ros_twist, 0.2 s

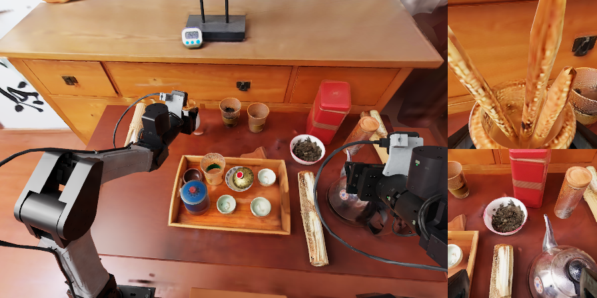R 281 -282 251, 81 0 -59, 0 -100 0, 79. L 545 172 139, 94 -25 -25, -25 -97 1, 58. Camera 13 -1 698, 56 6 -83, 6 -100 -3

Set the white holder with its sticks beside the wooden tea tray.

right_twist: {linear: {x: 0.000, y: 0.000, z: 0.000}, angular: {x: 0.00, y: 0.00, z: 0.00}}
right_gripper: {position: 0.080}
left_twist: {linear: {x: -0.109, y: 0.076, z: 0.049}, angular: {x: 0.00, y: -0.03, z: -0.01}}
left_gripper: {position: 0.054}
